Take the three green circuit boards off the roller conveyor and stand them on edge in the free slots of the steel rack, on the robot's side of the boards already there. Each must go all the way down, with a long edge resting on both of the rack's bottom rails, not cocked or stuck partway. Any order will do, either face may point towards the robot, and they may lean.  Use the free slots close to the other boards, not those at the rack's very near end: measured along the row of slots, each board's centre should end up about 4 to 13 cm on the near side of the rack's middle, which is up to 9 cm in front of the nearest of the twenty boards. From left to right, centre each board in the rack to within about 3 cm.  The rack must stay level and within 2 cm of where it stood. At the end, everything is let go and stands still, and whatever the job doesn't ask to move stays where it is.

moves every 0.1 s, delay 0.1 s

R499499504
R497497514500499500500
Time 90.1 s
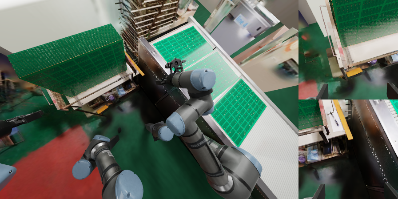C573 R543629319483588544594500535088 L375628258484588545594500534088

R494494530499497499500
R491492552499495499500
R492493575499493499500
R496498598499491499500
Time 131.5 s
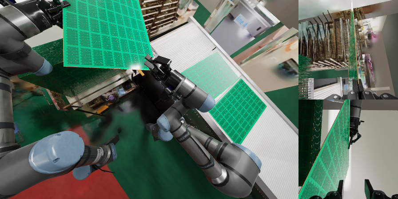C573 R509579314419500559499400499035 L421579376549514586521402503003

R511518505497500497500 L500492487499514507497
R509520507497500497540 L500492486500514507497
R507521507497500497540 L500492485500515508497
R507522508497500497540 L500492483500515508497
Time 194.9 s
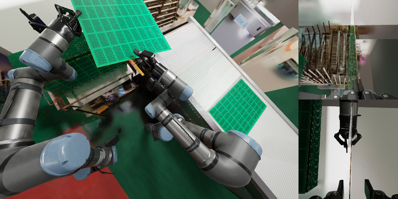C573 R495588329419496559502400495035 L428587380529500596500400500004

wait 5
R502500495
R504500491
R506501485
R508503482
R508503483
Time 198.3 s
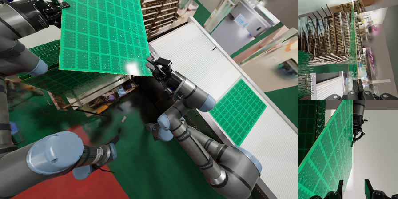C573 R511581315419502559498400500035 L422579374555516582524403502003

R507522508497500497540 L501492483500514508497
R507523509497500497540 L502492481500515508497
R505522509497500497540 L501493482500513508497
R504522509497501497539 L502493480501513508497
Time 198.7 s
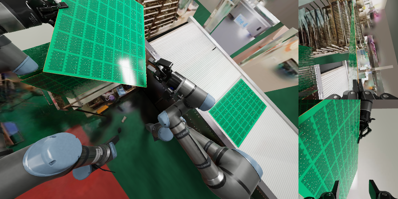C573 R512586316419505559495400502063 L422578370563520575531405500003

R503522510497501497525 L501493479501513508497
R503523510496501497512 L501493477502514509497
R502522510496500497512 L501493478502513509497
R502522510496500497500 L501493477502513509497
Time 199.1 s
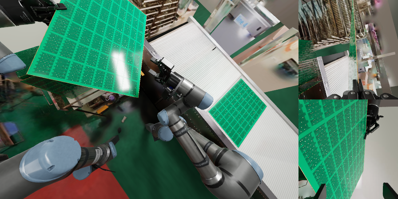C573 R513591319420508559493400505088 L422577365569524568537407495003

R501521510497500497500 L501494476503512509497
R501521510497500497500 L501494475503512509497
R500521510497501497500 L501494474503512509497
R500518509497501497500 L501495478503509507497
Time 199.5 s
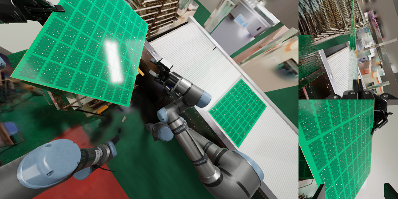C573 R513595321420511559491401507088 L423576360574528561543410489003

R500518509497501497500 L501495478503509507497
R500518509497500497500 L501495477503509508497
R500519510497500497500 L500495476503510508497
R500520510497500497500 L500495475503511509497
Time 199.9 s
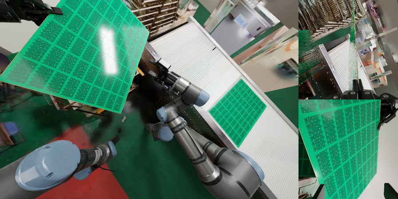C573 R513599323420514559489401509088 L423575355576532556548414484003

R500518508497500498500 L500496478503509508497
R500518508497500498500 L500498478503509508497
R500518509497501498500 L500498478503509508497
R500519509497501497500 L500498477503510509497
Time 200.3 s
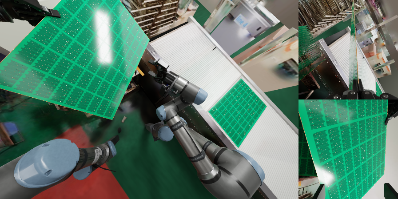C573 R513603325421517559487401511088 L423574349578536551552418478003

R500520510497501497500 L500497476503511509497
R500518509497501497500 L499498480503509508497
R500519509497500497500 L499498479504510508497
R500520510496500497500 L499498479504510509497
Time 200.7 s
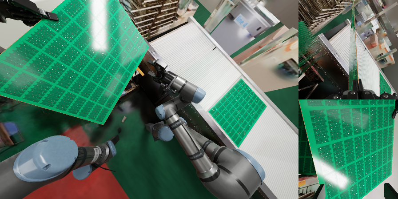C573 R513606327421520559485402513088 L423573344580540545556422471003

R500522511496500497500 L499498477505511510497
R500521510496500497500 L499498479504510510497
R500522510496500497500 L500498480505510511497
R500523511496501497500 L500499482506510511497
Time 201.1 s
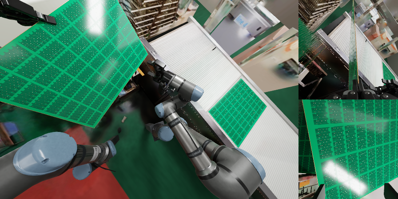C573 R513611329422523558483403516088 L423572338580545540559428463003

R500524511496501496500 L500499484507511512497
R500522510497501497500 L500499487507509510497
R500523511497501497500 L500500490508509511497
R500523511496500497500 L500500492508509511497
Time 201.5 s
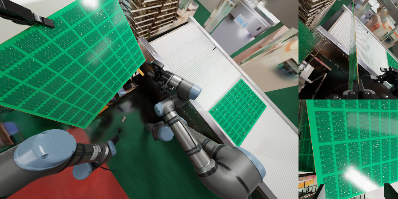C573 R513615331423527558480404518088 L423572335578550536562436454003

R500523512496500497500 L500501493509509512497
R500521510496500497500 L500501495508508510497
R500522510496500497500 L500501496509508511497
R500522511497501496500 L500501498509508511497
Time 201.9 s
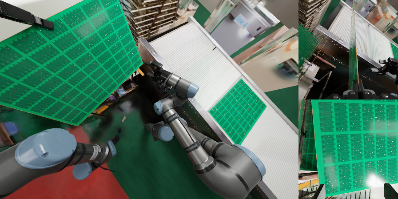C573 R512620334423530557478405521088 L423572333576555534564446446003

R499523511497501496500 L500501498510508511497
R500521510497501497500 L500501499509507510497
R500522511496500497500 L499501500510507510497
R500522510496500497500 L499501500510507511497
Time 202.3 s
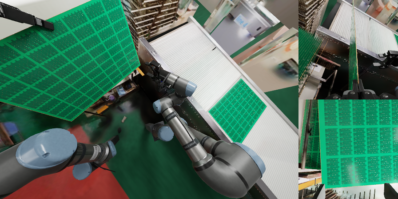C573 R512625336425533557476406523088 L423573333573559534565456438003

R500522511496500497500 L500501500511507511497
R500521510497500497500 L499502500510507511497
R500519510497500497500 L499502501510507510497
R500518509497501497500 L498502502509506509497
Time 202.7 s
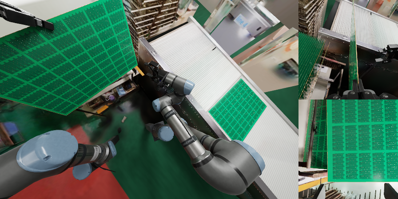C573 R512630339425537556474407526088 L423573333570562535564467431003

R500516508497501497500 L498502503509505508497
R500515508497501497500 L498502503508504507497
R500514507498500498500 L498502503507504506497
R499513507498500498500 L498502502507504506497
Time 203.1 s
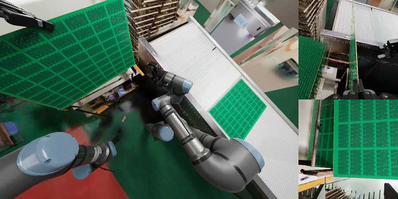C573 R512633340427540555472408528088 L422574334567564537563476426003

R499511505 L498502502506503505497
R500510505 L498502502505503504497
R500509505499500499500 L498502502505502504497
R500508504 L498502502505502504497
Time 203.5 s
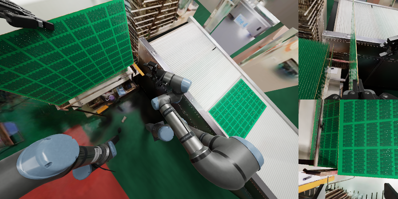C573 R512636342427541555471409529088 L422574334566565538562482423003

R500508504498500499500 L498501502504502503497
R501507504 L498501502504502503497
R501507503 L498501502504501503497
R501507503 L498501502503501503497
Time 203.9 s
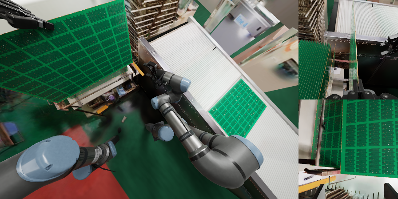C573 R512637343427542554470409530088 L421574335565565539561487422003

R500506503499501499500 L499501502503501502497
R500506503 L499501502503501502497
R500505503 L499501502503501502497
R500505502 L499501502503501502497
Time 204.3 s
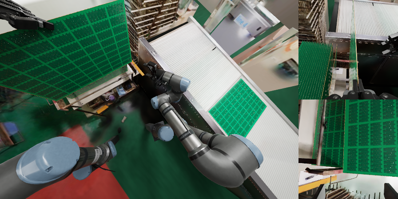C573 R512638343428542554470410530088 L421575336564565541561490421003

R500506502499500499500 L499501501503501502497
R500506502 L499501501503501502497
R500506502 L499501501502501502497
R500506502 L499501501502501502497
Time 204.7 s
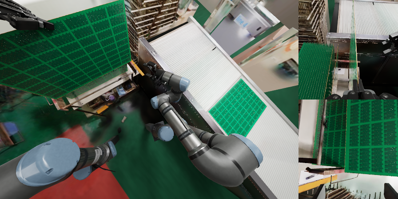C573 R512639344428543554469410531088 L420575336563565542560492421003

R500506502498500499500 L499501501502501502497
R501505502 L499501501503501502497
R501504502
R501504502
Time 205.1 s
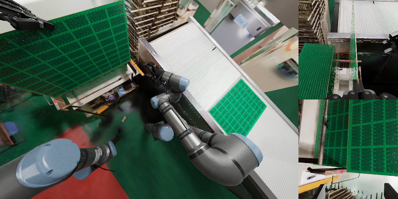C573 R512640344428544554469410531088 L420575336562566542560495420003

R501503501
R501502501
hold
hold
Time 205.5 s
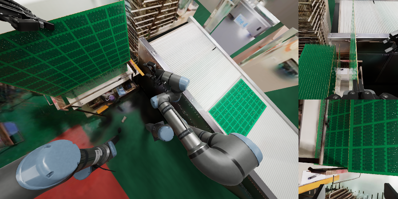C573 R512640344428544554469411532088 L420575336562566543560496420003

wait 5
L495499504
L491499508500500499497
L487499513
L484499515501499498497
L482499517
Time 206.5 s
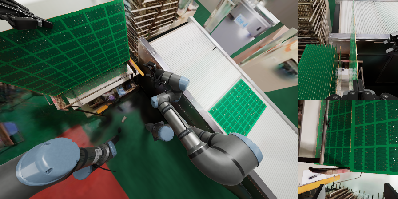C573 R512641344428545553468411532088 L418575338562565543560496420003

L485499514
L488504512
L491509509501501499497
L492513505
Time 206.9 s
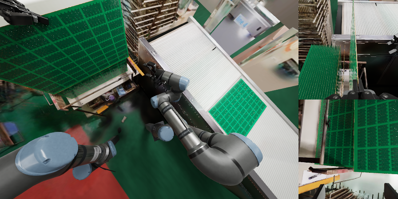C573 R512641344428545553468411532088 L415575341563564544560496420003

L493515502
L494513500
L495511498
L495509497
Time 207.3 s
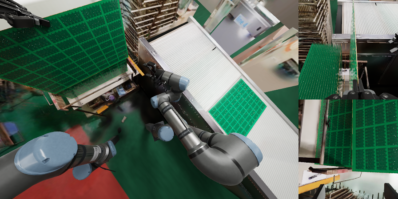C573 R512641344428545553468411532088 L413578342564563544560496420003

L496508497
L497508497
L498507497
L498507497
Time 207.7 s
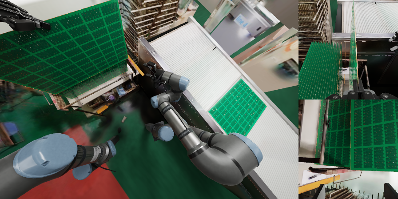C573 R512641344428545553468411532088 L412580341564563544559496420003

L497506497
L497506498
L496506499
L496506500
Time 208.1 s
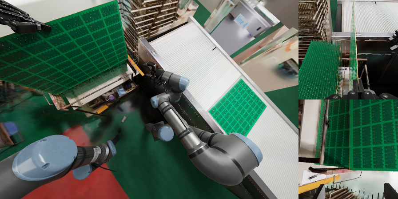C573 R512641344428545553468411532088 L411582340564563544559496420003

L497505500
L496504499
L496503498
L496502497
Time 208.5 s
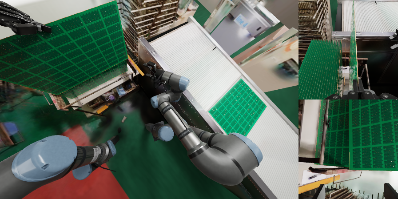C573 R512641344428545553468411532088 L411583340564563544559496420003

L497502497
L497501497
L497501497
L497501497
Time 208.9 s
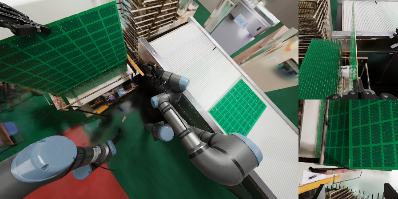C573 R512641344428545553468411532088 L410583340564563544559496420003

L497501497
L498501497
L499501498
L501501499
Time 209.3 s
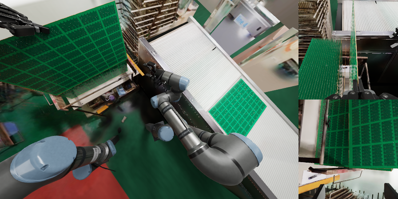C573 R512641344428545553468411532088 L409583339564563544559496420003

L502502500499500501497
L502502501
L503503501
L503503502
L503503502
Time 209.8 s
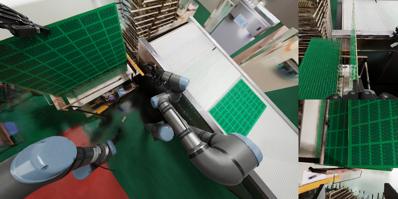C573 R512641344428545553468411532088 L409583339563564544560496420003

L503503502
L503503502
L502502501
L502501501
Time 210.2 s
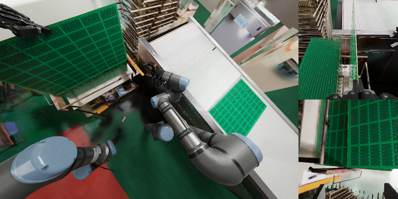C573 R512641344428545553468411532088 L410584340563564543560496420003

hold
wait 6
L499501501499499501497
hold
L499502502
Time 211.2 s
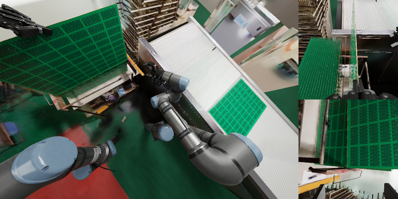C573 R512641344428545553468411532088 L410584340563565543560496420003

L500502502
L501502503
L501502502
L500502502
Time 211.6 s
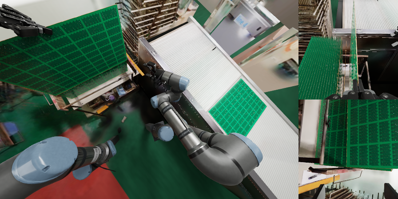C573 R512641344428545553468411532088 L410584340562565543560496420003

L500502501
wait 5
L500500501
hold
L500501502500499501497
L501501502
